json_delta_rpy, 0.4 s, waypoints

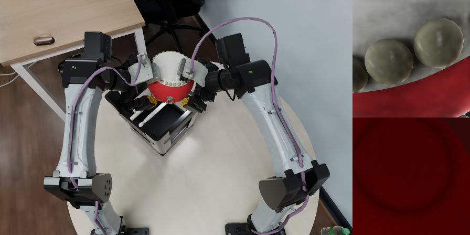R 390 -24 333, 37 65 -66, 93 -28 23, 94. L 393 93 352, 34 -68 -65, -94 -19 -30, 94. Camera -34 17 889, 50 0 -87, -4 -100 -2

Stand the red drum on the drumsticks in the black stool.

{"right": {"position": {"x": 28.0, "y": 52.1, "z": -23.3}, "rotation": {"roll": 2.0, "pitch": -2.0, "yaw": 3.4}}, "left": {"position": {"x": 23.8, "y": 41.1, "z": -39.0}, "rotation": {"roll": -2.6, "pitch": 1.8, "yaw": 1.5}}}
